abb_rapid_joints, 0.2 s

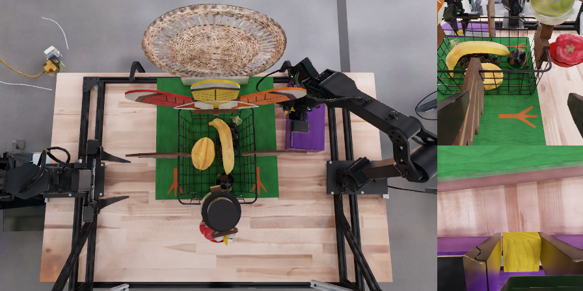R joints -54 93 62 -50 -10 -48, 232 -253 85, 1 21 -98, 100 -8 0, 26. L joints 0 36 53 -45 -1 0, -2 221 307, 0 -88 -47, -100 0 -1, 78. Camera -2 -3 920, 13 -1 -99, 0 -100 1
T_ROB_R: MoveAbsJ [-53.7,93.3,61.5,-49.7,-9.7,-48.4], vmax, fine, tool0;
T_ROB_R: g_MoveTo 26.0;
T_ROB_L: MoveAbsJ [-0.5,35.9,53.3,-44.8,-0.9,-0.1], vmax, fine, tool0;
T_ROB_L: g_MoveTo 77.9;

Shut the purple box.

T_ROB_R: MoveAbsJ [-53.5,94.0,60.5,-48.2,-9.2,-48.3], vmax, fine, tool0;
T_ROB_R: g_MoveTo 22.5;
T_ROB_L: g_MoveTo 78.0;
